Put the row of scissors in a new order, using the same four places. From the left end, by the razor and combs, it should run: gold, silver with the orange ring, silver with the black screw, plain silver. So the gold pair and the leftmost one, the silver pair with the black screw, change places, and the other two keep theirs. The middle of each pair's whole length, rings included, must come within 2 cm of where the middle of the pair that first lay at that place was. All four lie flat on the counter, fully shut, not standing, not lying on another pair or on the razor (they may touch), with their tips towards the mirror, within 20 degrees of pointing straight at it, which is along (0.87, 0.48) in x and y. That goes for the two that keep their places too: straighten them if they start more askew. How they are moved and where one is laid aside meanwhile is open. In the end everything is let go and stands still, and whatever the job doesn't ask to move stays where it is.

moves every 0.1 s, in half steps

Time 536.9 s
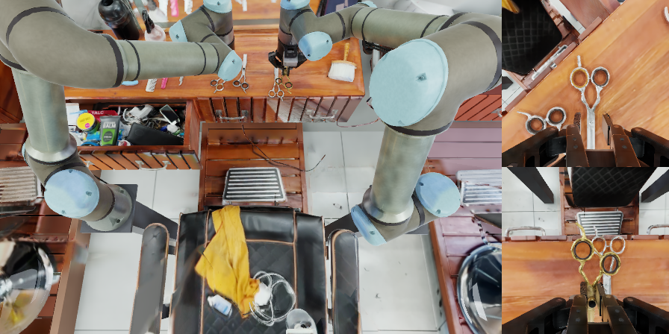C572 R529725416500600500400500500014 L476732421500600500427500569030

L500526498
L500520498
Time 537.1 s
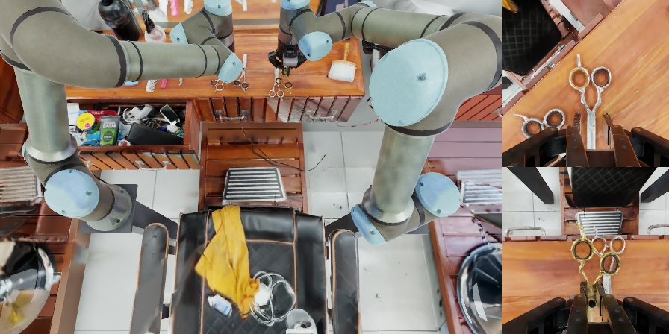C572 R529725416500600500400500500014 L476735421500600500427500569030

L500512498
L500506498
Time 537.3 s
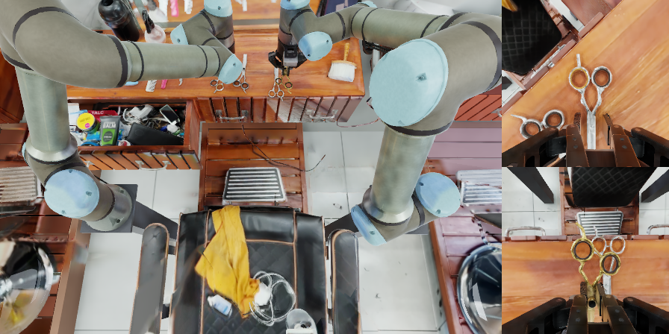C572 R529725416500600500400500500014 L476735421500600500427500569030

hold
hold
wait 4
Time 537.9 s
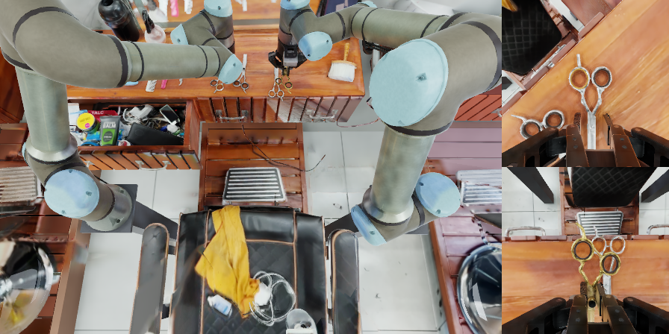C572 R529725416500600500400500500014 L476736421500600500427500569030

L500502500500500500469
L500500500500500500469
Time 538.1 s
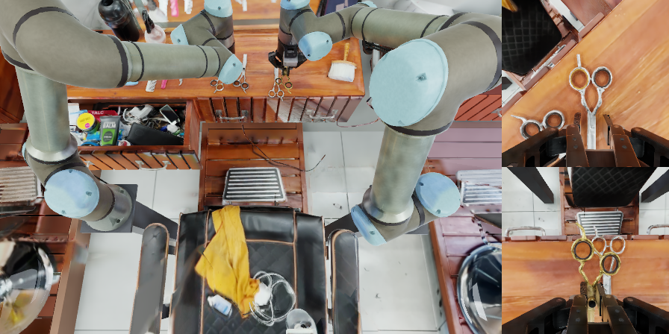C572 R529725416500600500400500500014 L476736421500600500427500569030

L500500500500500500470
L500500500500500500485
